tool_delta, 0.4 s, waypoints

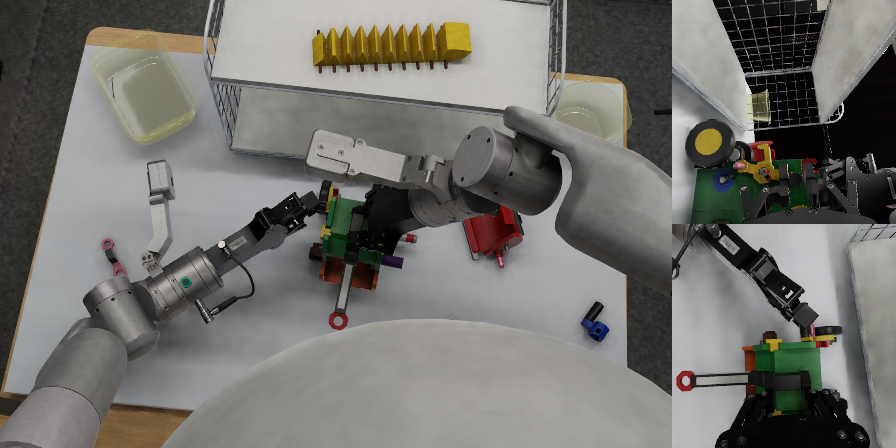R 30 889 300, -49 86 10, 19 -1 98, 24. L -34 915 332, 84 -2 54, -1 -100 -3, 15. Camera 1021, 0 95 32, 100 0 0

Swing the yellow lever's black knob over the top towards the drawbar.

R500501500500500500486 L500499499511500488499
